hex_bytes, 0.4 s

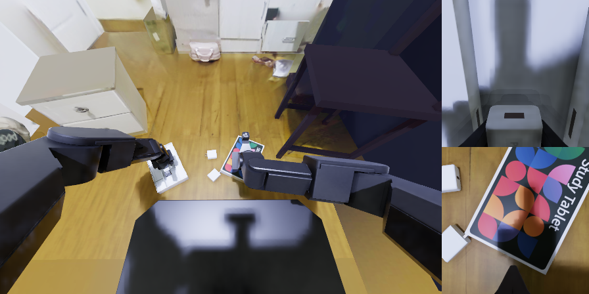R 91 553 255, -1 90 43, 100 1 1, 0. L -292 719 300, 1 100 0, -86 1 -50, 34. Base. Camera 761, 0 86 50, 100 0 0

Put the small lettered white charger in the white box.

800800800800800800FFF7FE7F888D8018037FEC52800800800
